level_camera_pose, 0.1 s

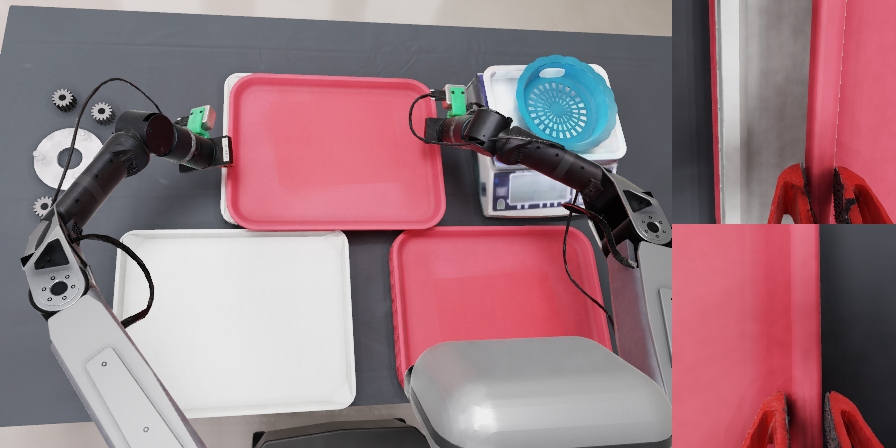R 336 915 473, -2 89 46, 100 0 3, 11. L -99 917 380, 45 87 18, 88 -47 4, 9. Camera 1010, 12 95 28, 99 -13 0
R584729368498589546600500503011 L475729345545587518588453504009

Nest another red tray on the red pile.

R587727366498588547600500503000 L477727343546587519588453503000
